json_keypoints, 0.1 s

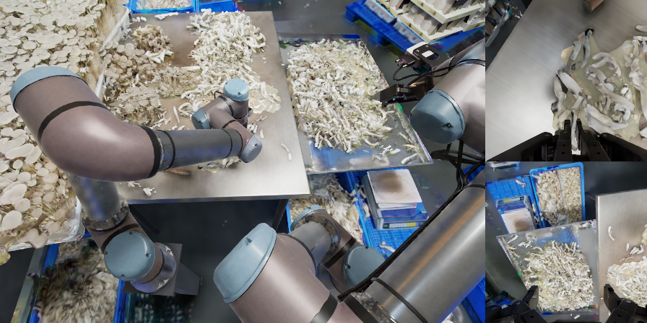R 374 -375 428, 47 -1 -88, 3 100 0, 88. L 459 57 64, 0 0 -100, 79 61 0, 9. Camera -109 2 931, 50 3 -87, 6 -100 0
{"right": {"points": [318.1, -373.5, 534.1, 372.5, -429.1, 428.0, 375.7, -321.6, 427.9]}, "left": {"points": [458.8, 56.3, 183.7, 470.5, 65.8, 63.7, 447.1, 47.9, 63.6]}}

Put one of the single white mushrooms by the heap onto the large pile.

{"left": {"points": [468.1, 58.6, 197.0, 479.6, 68.0, 77.1, 456.7, 50.4, 77.0]}}
